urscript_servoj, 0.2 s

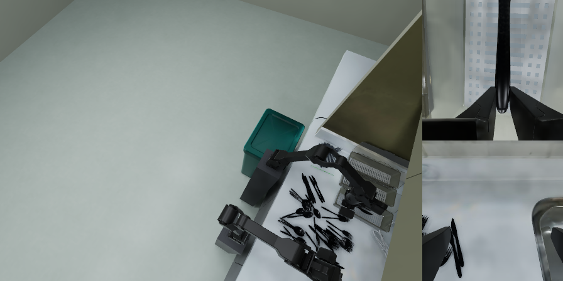R joints -1 70 75 -44 0 0, 353 -229 282, 78 -1 -63, -1 -100 0, 85. L joints -6 117 90 -56 -10 -8, 412 209 45, 13 16 -98, 6 -99 -16, 9. Camera -63 -363 1263, -23 37 -90, 85 52 0
servoj([-0.0105, 1.2155, 1.3006, -0.7670, 0.0026, -0.0060]) # right
rq_move(2) # right
servoj([-0.1099, 2.0445, 1.5703, -0.9852, -0.1768, -0.1467]) # left
rq_move(228) # left

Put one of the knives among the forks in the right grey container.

servoj([-0.1019, 2.0712, 1.5377, -0.9234, -0.1767, -0.1308]) # left
rq_move(186) # left
